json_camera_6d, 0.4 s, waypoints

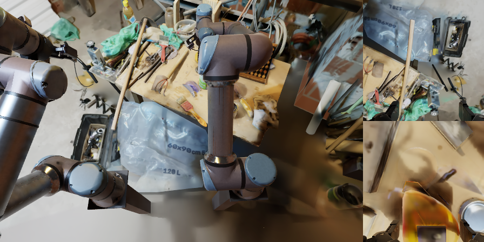R 117 -386 1263, 2 47 88, -17 87 -46, 88. L -418 -214 728, -1 0 100, -100 6 -1, 88. Camera 962, -2 -46 -89
{"right": {"position": [0.117, -0.386, 1.263], "rotation": [0.985, 0.144, -0.098, -0.173, 0.872, -0.459], "gripper": 0.088}, "left": {"position": [-0.418, -0.214, 0.728], "rotation": [0.056, 0.998, 0.002, -0.998, 0.057, -0.013], "gripper": 0.088}}

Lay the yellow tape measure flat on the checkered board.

{"right": {"position": [0.117, -0.382, 1.267], "rotation": [0.985, 0.143, -0.098, -0.172, 0.871, -0.460], "gripper": 0.088}, "left": {"position": [-0.418, -0.214, 0.728], "rotation": [0.057, 0.998, 0.002, -0.998, 0.057, -0.013], "gripper": 0.088}}
